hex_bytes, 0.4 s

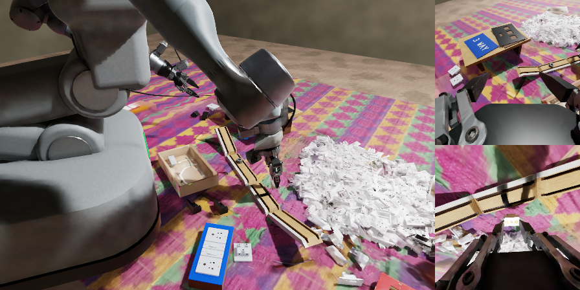R 196 607 771, 20 98 2, -13 0 99, 33. L -77 445 1174, 80 60 7, 6 3 -100, 101. Camera 663, 0 51 86, 100 0 0

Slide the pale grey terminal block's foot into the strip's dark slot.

80A7F88AB7FE814825FFF800800800800800800000
